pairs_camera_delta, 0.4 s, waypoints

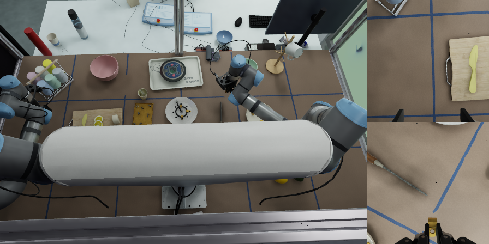R 296 -212 1506, -1 38 93, -50 -80 32, 15. L -820 -33 1323, -3 49 87, 100 1 2, 88. Camera 1438, 1 -37 -93

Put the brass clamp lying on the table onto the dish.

R: position x=-24 y=-2 z=-27 rotation rx=+0.2 ry=-2.6 rz=-5.4 grip=-15
